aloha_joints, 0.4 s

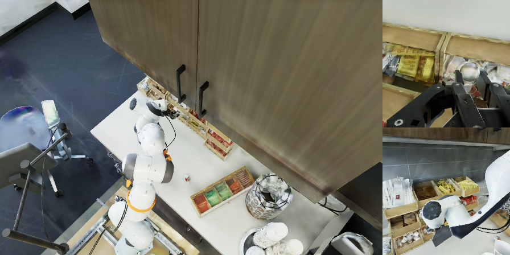R joints -4 27 43 -107 -75 124 83, 637 290 108, 58 -32 -75, 14 95 -29, 25. Camera -15 -375 1722, 35 29 -89, 64 -77 0
[-0.067, 0.480, 0.744, -1.870, -1.318, 2.161, 1.454, 0.29]

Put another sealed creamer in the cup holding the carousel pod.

[-0.286, 0.099, 0.931, -2.053, -0.603, 2.092, 1.110, 0.28]
